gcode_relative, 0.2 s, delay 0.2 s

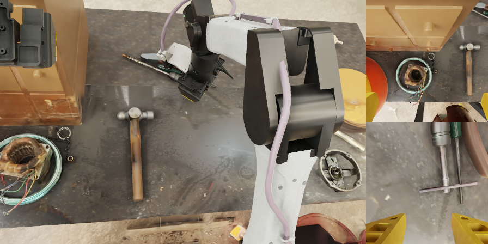R 444 -169 71, 21 -10 -97, 79 -57 23, 42. L 278 159 380, 47 1 -88, 2 -100 0, 94. Camera 1 -4 702, 47 -16 -87, -8 -99 14

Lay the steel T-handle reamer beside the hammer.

T1 G91 G1 X0.3 Y-0.3 Z0.0 A-0.2 B0.1 C0.3 S42.8
